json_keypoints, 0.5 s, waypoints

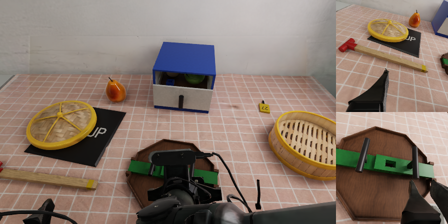R 244 -22 81, 65 -26 -71, -11 -96 25, 27. L 171 305 114, 92 3 -40, 11 -98 17, 100. Camera 15 33 510, 74 -1 -67, -1 -100 1
{"right": {"points": [165.5, 9.9, 166.0, 246.4, 1.1, 74.7, 241.2, -44.3, 86.7]}, "left": {"points": [60.8, 300.7, 162.3, 177.1, 246.1, 123.9, 164.2, 363.3, 104.2]}}

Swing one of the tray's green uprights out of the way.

{"right": {"points": [166.4, 10.6, 167.3, 249.0, -0.8, 77.9, 243.3, -45.3, 90.4]}}
